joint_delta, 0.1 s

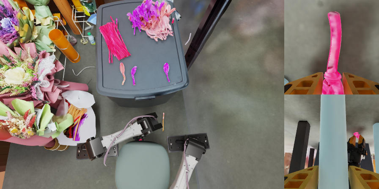R joints 154 197 139 -80 15 -17, -235 -70 -287, 75 -9 -65, 6 100 -6, 35. L joints -69 197 86 12 -2 -96, 84 35 -443, -1 14 -99, 46 -88 -13, 22. Camera 2 -2 822, 32 -2 -95, -8 -100 -1

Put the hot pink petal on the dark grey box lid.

R500500500500500500465 L507354408501493506478
